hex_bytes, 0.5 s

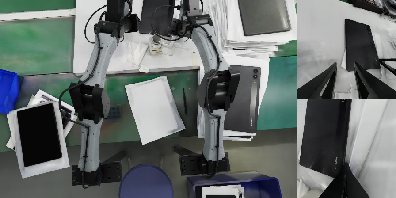R 121 720 482, -26 84 47, 95 30 0, 0. L -65 675 492, 32 70 64, 94 -31 -13, 42. Camera 766, 0 98 20, 100 0 0

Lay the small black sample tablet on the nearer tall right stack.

8758097EA7FE7F7801FFF800800800800800800922
